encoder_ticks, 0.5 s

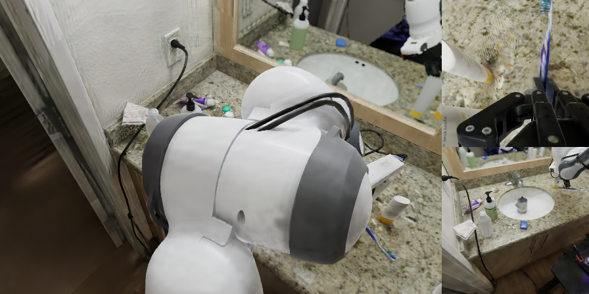R joints 40 21 -41 -125 -24 130 -41, 521 -106 69, -13 -52 -84, -84 50 -18, 10. Camera 3 -1 813, 55 33 -76, 51 -86 -1
2505,2283,1581,627,1778,3532,1585,10

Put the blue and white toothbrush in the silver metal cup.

2644,2187,1516,569,1656,3628,2022,0
